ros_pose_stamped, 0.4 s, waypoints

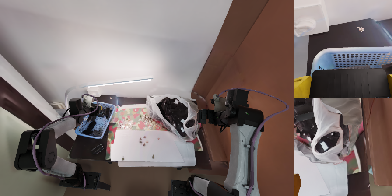R 277 -360 307, 47 -2 -88, -3 -100 0, 94. L 428 348 118, 83 -7 -56, -11 -99 -5, 74. Camera -58 -58 851, 63 4 -78, 8 -100 2
right_pose: {position: {x: 0.2772, y: -0.3602, z: 0.3070}, orientation: {x: 0.970, y: -0.013, z: 0.243, w: 0.005}}
right_gripper: {position: 0.0944}
left_pose: {position: {x: 0.4282, y: 0.3477, z: 0.1178}, orientation: {x: 0.881, y: -0.061, z: 0.468, w: 0.005}}
left_gripper: {position: 0.0745}

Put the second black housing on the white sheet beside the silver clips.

right_pose: {position: {x: 0.2772, y: -0.3601, z: 0.3071}, orientation: {x: 0.970, y: -0.012, z: 0.243, w: 0.005}}
left_pose: {position: {x: 0.3046, y: 0.2294, z: 0.1344}, orientation: {x: 0.897, y: -0.123, z: 0.421, w: 0.060}}
left_gripper: {position: 0.0638}
